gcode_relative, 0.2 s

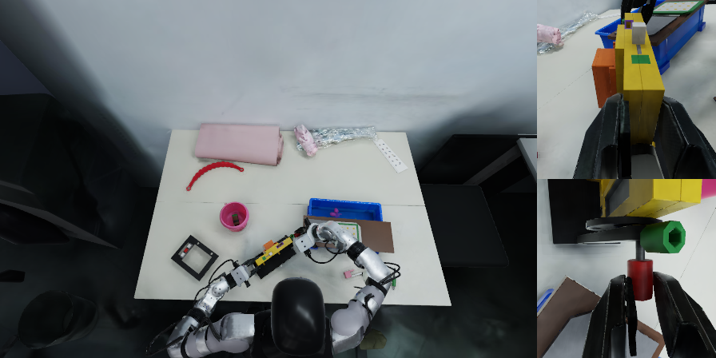R 324 -39 120, 15 56 -81, 69 53 50, 17. L 212 106 134, 61 -77 -17, -79 -58 -21, 21. Camera 15 51 1146, 47 3 -88, 4 -100 -1

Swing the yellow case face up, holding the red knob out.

T1 G91 G1 X0.0 Y0.0 Z0.0 A0.0 B0.0 C0.0 S0.0
T2 G91 G1 X4.0 Y3.0 Z-0.5 A-4.6 B6.5 C-0.4 S9.8
